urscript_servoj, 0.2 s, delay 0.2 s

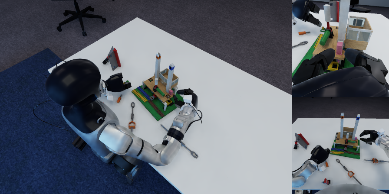R joints -28 -41 14 8 25 25 12, 372 -124 101, 8 96 -26, 100 -6 8, 18, tips -12 71 128, -12 97 125, -49 43 59. L joints -28 69 -85 -29 90 51 -2, 280 161 41, 67 35 -65, 54 -83 12, 30, tips 8 62 127, 9 101 133, 46 40 57. Camera -106 -358 794, 43 39 -81, 67 -74 0
servoj([-0.4827, -0.7240, 0.2383, 0.1455, 0.4359, 0.4281, 0.2109]) # right
rq_move(207) # right
set_thumb([-0.012, 0.071, 0.128]) # right
set_index([-0.012, 0.097, 0.125]) # right
set_middle([-0.049, 0.043, 0.059]) # right
servoj([-0.4954, 1.2119, -1.4842, -0.5106, 1.5720, 0.8884, -0.0354]) # left
rq_move(176) # left
set_thumb([0.008, 0.062, 0.127]) # left
set_index([0.009, 0.101, 0.133]) # left
set_middle([0.046, 0.040, 0.057]) # left

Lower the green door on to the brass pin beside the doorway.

rq_move(191) # right
set_thumb([-0.012, 0.072, 0.128]) # right
servoj([-0.4961, 1.1634, -1.4715, -0.3923, 1.4864, 0.8779, 0.0662]) # left
rq_move(181) # left
set_index([0.009, 0.100, 0.133]) # left
